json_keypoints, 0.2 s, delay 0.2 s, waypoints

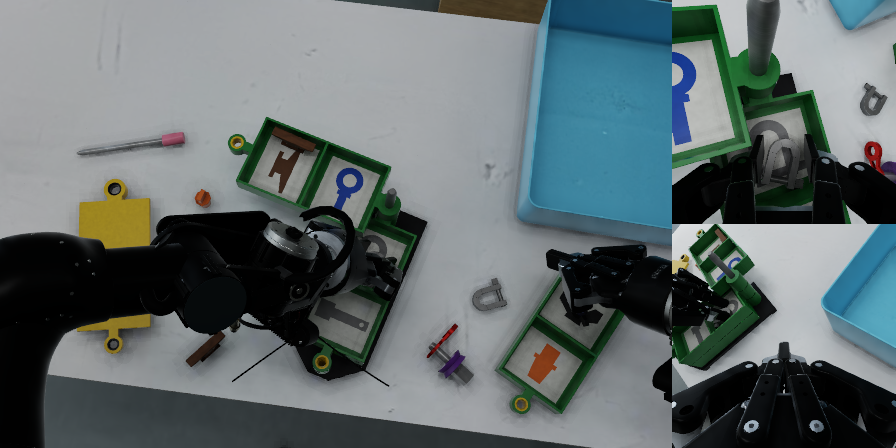R 386 -240 148, 35 61 -71, 58 -74 -35, 0. L 386 -30 65, 29 -40 -87, -52 -83 21, 39. Camera 174 -2 1019, 25 3 -97, 11 -99 0
{"right": {"points": [344.5, -313.3, 232.8, 380.7, -232.5, 151.2, 392.3, -247.3, 144.1]}, "left": {"points": [351.5, 17.7, 169.9, 370.8, -54.5, 71.4, 401.6, -5.1, 59.2]}}

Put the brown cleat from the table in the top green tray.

{"right": {"points": [345.7, -313.2, 233.4, 380.7, -232.4, 151.2, 392.2, -247.1, 144.1]}, "left": {"points": [311.8, 74.6, 219.3, 331.1, 2.0, 121.0, 362.2, 51.9, 108.6]}}
